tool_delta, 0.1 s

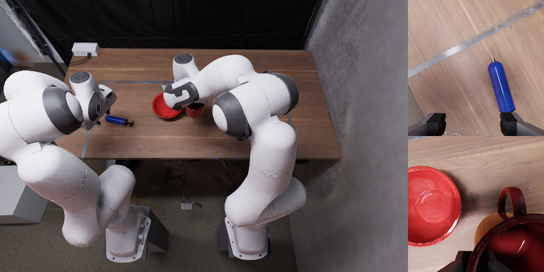R -65 959 686, 0 100 0, 99 0 -14, 3. L -445 971 610, -5 100 3, 48 0 88, 53. Camera 1112, 2 88 47, 100 -2 0

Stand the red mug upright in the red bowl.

R521434502500500500497 L500500500500500500501
